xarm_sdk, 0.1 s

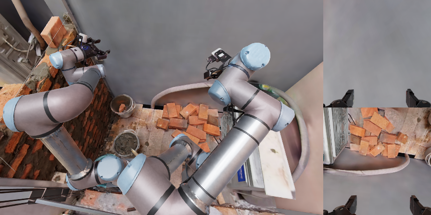R 372 -292 1044, 50 -1 -87, -1 100 -1, 88. L 714 333 973, 75 -59 -30, 67 66 36, 87. Camera -108 -19 1615, 49 0 -87, -2 -100 -1
right.set_servo_cartesian([372.1, -292.5, 1043.8, -179.1, 29.8, -179.0])
right.set_gripper_position(849)
left.set_servo_cartesian([714.4, 332.7, 973.3, 130.4, 62.2, 88.4])
left.set_gripper_position(847)

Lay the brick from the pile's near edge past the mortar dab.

right.set_gripper_position(850)
left.set_servo_cartesian([724.6, 265.5, 875.1, 133.3, 61.7, 83.7])
left.set_gripper_position(846)
